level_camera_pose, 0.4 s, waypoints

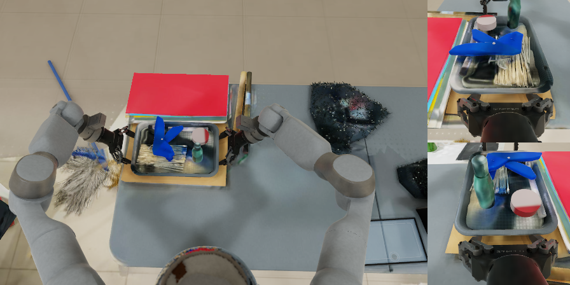R 5 1218 594, -62 78 0, 1 1 100, 102. L -289 1212 595, 62 78 -2, -2 -1 -100, 102. Camera 1253, 0 89 46, 100 0 0
R501804399438578500501501600102 L428803399562578498498499400102

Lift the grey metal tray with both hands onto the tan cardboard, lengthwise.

R498805398436577500500500600101 L429805400564577499498501400102
